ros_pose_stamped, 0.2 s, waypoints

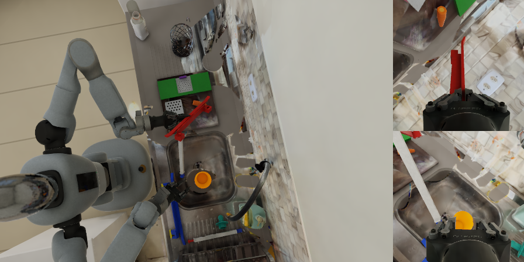R 480 -106 207, 56 17 -81, 58 -77 24, 35. L 550 203 216, 97 1 -22, 15 70 69, 7. Camera 537 16 1456, 3 9 -100, 98 -19 1
right_pose: {position: {x: 0.4802, y: -0.1061, z: 0.2069}, orientation: {x: 0.890, y: 0.335, z: 0.310, w: 0.019}}
right_gripper: {position: 0.0351}
left_pose: {position: {x: 0.5499, y: 0.2027, z: 0.2164}, orientation: {x: 0.299, y: 0.723, z: 0.244, w: 0.573}}
left_gripper: {position: 0.0072}

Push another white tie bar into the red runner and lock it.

right_pose: {position: {x: 0.4829, y: -0.1388, z: 0.1911}, orientation: {x: 0.906, y: 0.301, z: 0.297, w: 0.018}}
right_gripper: {position: 0.0359}
left_pose: {position: {x: 0.5498, y: 0.2032, z: 0.2159}, orientation: {x: 0.298, y: 0.723, z: 0.244, w: 0.573}}
left_gripper: {position: 0.0000}
